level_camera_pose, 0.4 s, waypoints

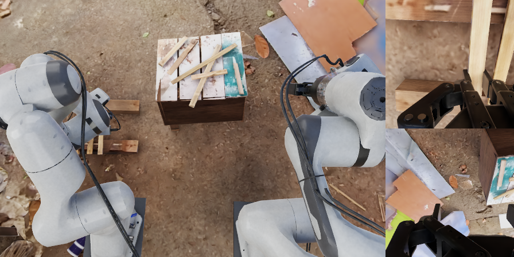R 313 763 369, 3 88 48, -100 0 5, 88. L -404 1273 460, -1 100 9, -100 -1 -4, 20. Camera 1402, 0 95 32, 100 1 0
R578691342503588548400500505088 L399818365499600509400499496020

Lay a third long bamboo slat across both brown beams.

R578691342503588548400500505087 L399832368500600510400500499000
